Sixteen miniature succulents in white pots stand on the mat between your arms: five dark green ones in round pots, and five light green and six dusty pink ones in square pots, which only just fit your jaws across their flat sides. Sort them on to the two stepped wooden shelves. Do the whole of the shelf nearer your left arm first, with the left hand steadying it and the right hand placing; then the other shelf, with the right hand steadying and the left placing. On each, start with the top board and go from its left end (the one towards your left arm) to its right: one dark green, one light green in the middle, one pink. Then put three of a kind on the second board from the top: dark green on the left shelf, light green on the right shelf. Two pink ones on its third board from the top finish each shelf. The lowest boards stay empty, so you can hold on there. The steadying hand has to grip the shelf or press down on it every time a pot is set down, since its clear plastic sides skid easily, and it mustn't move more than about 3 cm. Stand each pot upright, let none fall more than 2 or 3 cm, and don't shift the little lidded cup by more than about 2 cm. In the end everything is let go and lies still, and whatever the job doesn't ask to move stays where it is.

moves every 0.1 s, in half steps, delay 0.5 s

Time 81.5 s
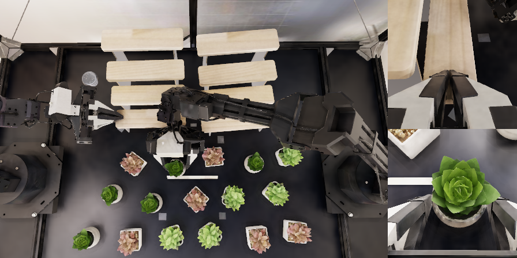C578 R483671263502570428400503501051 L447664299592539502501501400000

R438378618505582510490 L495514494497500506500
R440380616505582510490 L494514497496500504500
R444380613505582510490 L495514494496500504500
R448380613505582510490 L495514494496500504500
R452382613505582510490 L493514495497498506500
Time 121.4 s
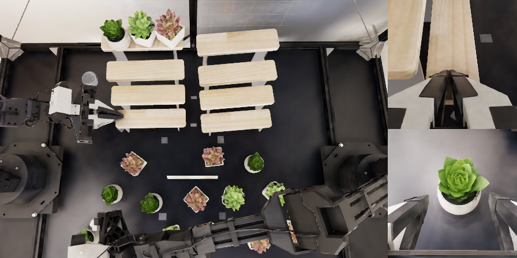C578 R430664218424565493491500600057 L447664299592539502502501400000

L493516491497500506500
L493516491495500507500
R488522501 L493516491495500507500
R476544500 L493516491495500507500
R472550500 L493516491497500506500
R474544500 L493516491497500506500
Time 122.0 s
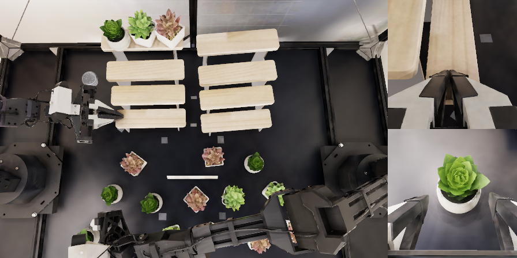C578 R430664218425565493490500600057 L447664299592539502502501400000

R482522504 L493516491495500507500
R492508505 L493516491495500507500
R496496504 L493516491497500506500
R497496506 L493516491497500506500
R497496506 L493518491495500507500
R499496506 L493518491495500507500
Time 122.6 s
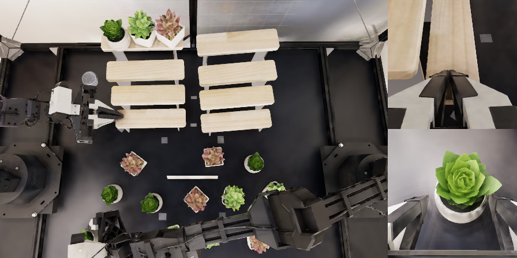C578 R426674217425566493490499599057 L447664299592539502502501400000

R498496504 L493518491495500507500
R498498504 L493518491495500507500
R498498504 L493518491495500507500
R498496504 L493518491495500507500
R498498504 L493518491495500507500
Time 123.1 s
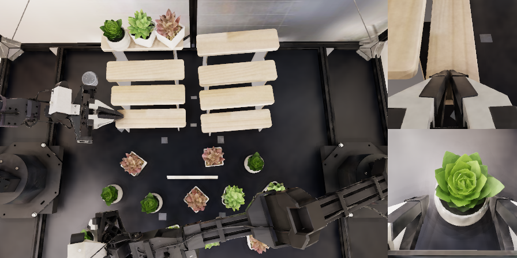C578 R425674216425565493490500599057 L447664299592539502502501400000

L493518491495500507500
L493518491495500507500
L493518491495500507500
L493518491495500507500
R500500500500498502472 L493516491495500507500
R500500500500498502472 L493516491495500507500
R502500500500500500479 L493516491497500506500
R504500500500500498479 L493516491497500506500
R504500500500500498479 L493516491495500507500
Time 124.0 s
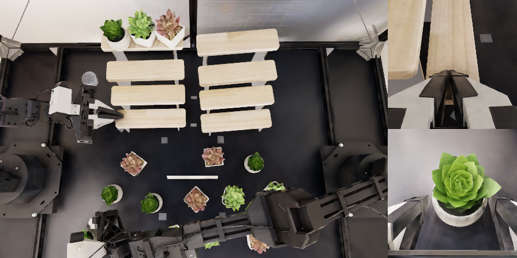C578 R425673217425565493490500600057 L447664299592539502502501400000

R502468500 L493516491495500507500
R502442500 L493516491497500506500
R501426516500504500490 L493516491497500506500
R496410528498508504490 L493516491495500507500
R503400574499520508490 L493516491495500507500
R510398610499530506490 L493516491497500506500
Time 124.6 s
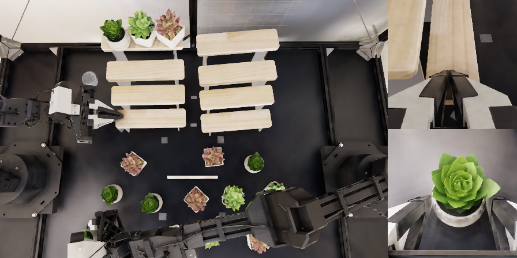C578 R425673217425565493490499599051 L447664299592539502502501400000

R522396635501534506490 L493516491497500506500
R533400644501538506490 L495516490496500504500
R548408638500538504490 L495516490496500504500
R554414630500538504490 L493516491495500507500
R553418626502536502490 L493516489495500507500
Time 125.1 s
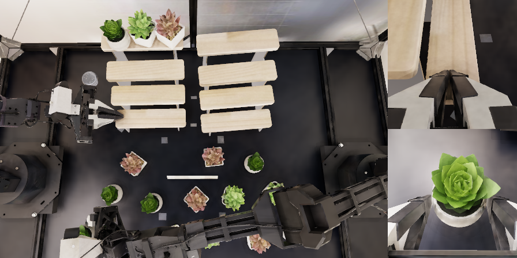C578 R428662226426567500499500600051 L447664299592539502502501400000

R551422628502538502490 L493516489495500507500
R542424639502540504490 L493516491495500507500
R533424648502542504490 L493518489495500507500
R521438653503542506490 L493518489495500507500
R514450655503542506490 L493518489495500507500
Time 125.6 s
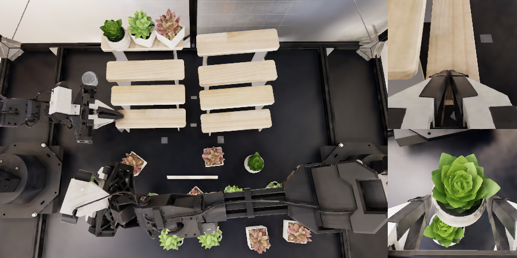C578 R438646256429567521529500596051 L447664299592539502502502400000

R510462656503538506490 L493518489495500507500
R512482656502538504490 L493518489495500507500
R512506639502534502490 L493518491495500507500
R515514625502532500490 L493518489495500507500
R510514591502522500490 L493518489495500507500
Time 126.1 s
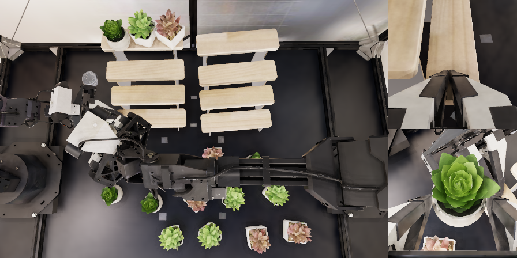C578 R446634287438566542557500582051 L447664299592539502502502400000

R506514564500516500490 L493518491495500507500
R499508532500508502490 L493518491495500507500
R495506512 L493518491495500507500
R494502501 L493518491495500507500
R494500499 L493518491495500507500
